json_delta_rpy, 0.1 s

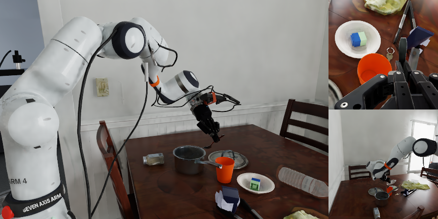R 624 -172 185, -29 -70 -65, -95 16 26, 7. Camera -125 -592 527, 70 67 -24, 69 -73 -3

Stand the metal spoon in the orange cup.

{"arm": {"position": {"x": -0.4, "y": -11.2, "z": 2.3}, "rotation": {"roll": -4.4, "pitch": -1.9, "yaw": -2.0}, "grip": 0.00}}
